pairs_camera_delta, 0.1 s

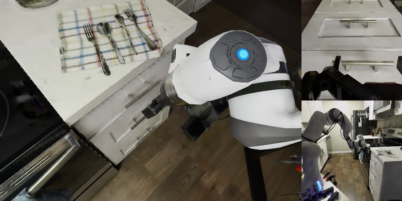R 27 1 570, -25 18 95, -73 61 -31, 87. Camera 429, 0 -45 -89

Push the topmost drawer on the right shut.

done
